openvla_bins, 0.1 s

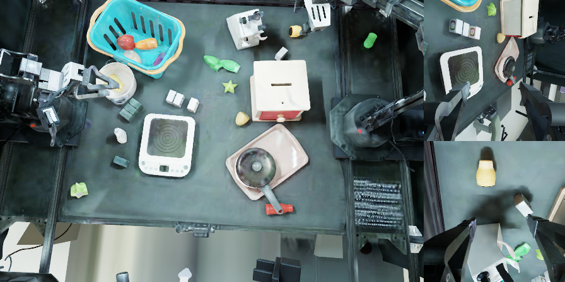R 256 -350 917, -5 14 99, 14 98 -13, 62. L -244 -122 751, 80 19 58, 60 -11 -79, 62. Camera 942, 0 -22 -98

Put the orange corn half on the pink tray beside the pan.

131 126 134 124 131 131 255 128 128 128 128 128 128 255
